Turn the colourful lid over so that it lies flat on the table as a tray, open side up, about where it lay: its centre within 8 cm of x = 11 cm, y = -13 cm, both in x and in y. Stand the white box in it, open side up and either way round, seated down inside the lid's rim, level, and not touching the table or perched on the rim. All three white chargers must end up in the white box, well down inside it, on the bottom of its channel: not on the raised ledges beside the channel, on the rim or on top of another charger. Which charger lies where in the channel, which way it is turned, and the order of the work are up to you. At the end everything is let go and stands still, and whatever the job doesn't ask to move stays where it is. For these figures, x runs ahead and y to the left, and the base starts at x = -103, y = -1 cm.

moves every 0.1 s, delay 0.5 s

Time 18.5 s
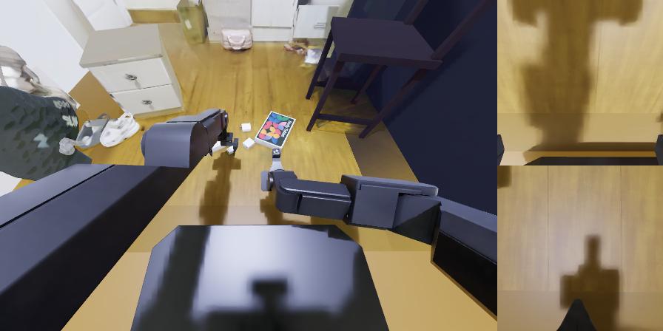C559 R529637319499590543600501500000e595579284 L478648355500594466600501500099e461564304

B519497500
B519497500
B520496500
B520496500
B520496500
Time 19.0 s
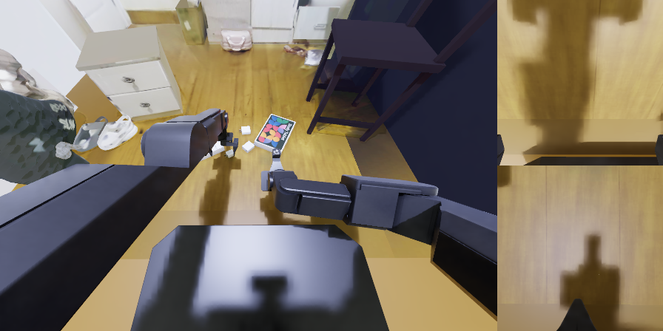C560 R524641317498590543600501502000e590582284 L472652352500594466600501502099e456568302

B520497500
B520497500
B520497500
B520497500
B520497500
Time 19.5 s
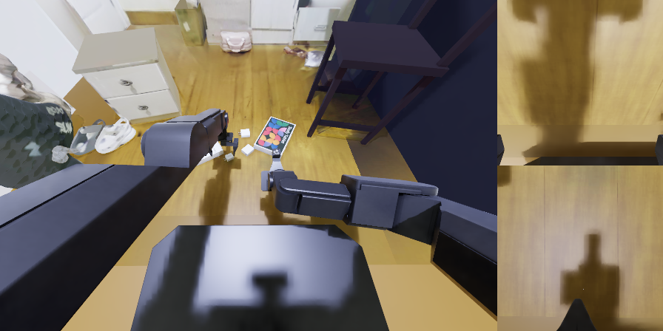C559 R521642318499590543600501501000e587584284 L470653353500594466600501501099e453569303

B520497500
B520497500
B520497500
B520497500
B520497500
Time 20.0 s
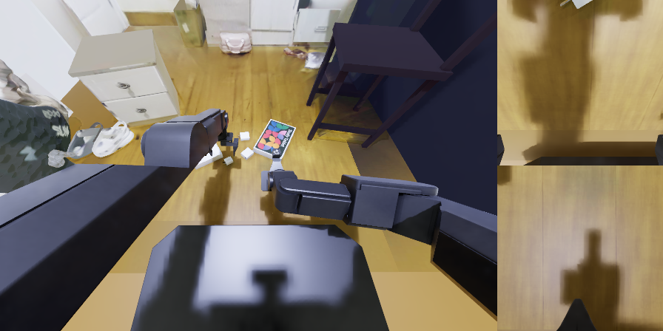C560 R525642319499590543600501501000e591583285 L473653355500594466600501501099e456569304

B520497500
B520497500
B520497500
B520497500
B520497500
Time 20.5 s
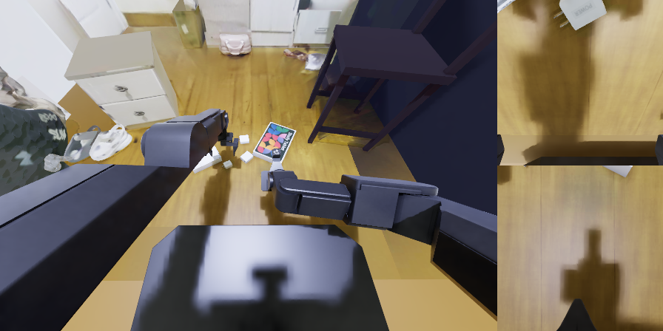C559 R523639318499590543600501501000e588581284 L471650354500594466600501501099e454566303

B520497500
B520497500
B520497500
B520497500
B520497500
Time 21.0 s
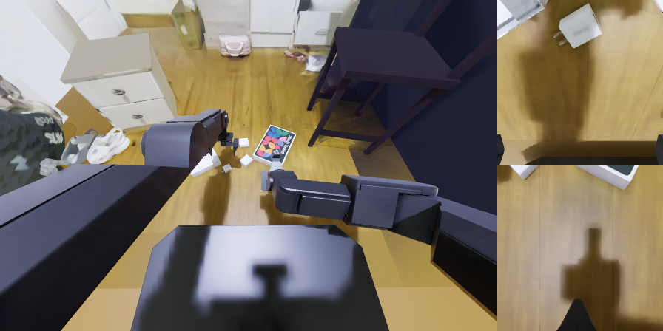C560 R521643320499590543600501501000e588585286 L470654355500594466600501501099e453570305

B520497500
B520497500
B520497500
B520497500
B520497500
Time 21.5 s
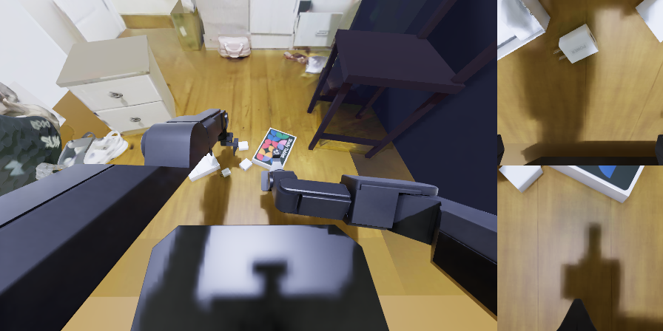C560 R523642316499590543600501500000e589583281 L472652353499594466600501500099e455569302

B520497500
B520496500
B520496500
B520496500
B520497500
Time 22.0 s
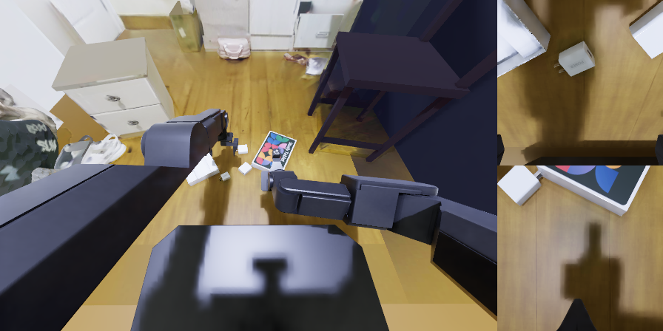C560 R522642315499590543600501501000e588584281 L471653351500594466600501501099e454569301

B520497500
B520497500
B520497500
B520497500
B520497500
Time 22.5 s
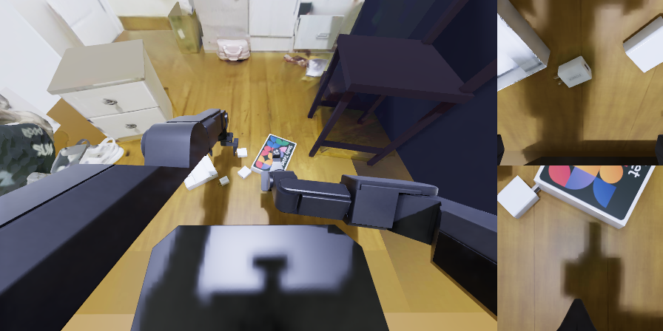C560 R523642315499590543600501501000e589584281 L471653351500594466600501501099e455569300

B520497500
B520497500
B520497500
B520497500
B520497500
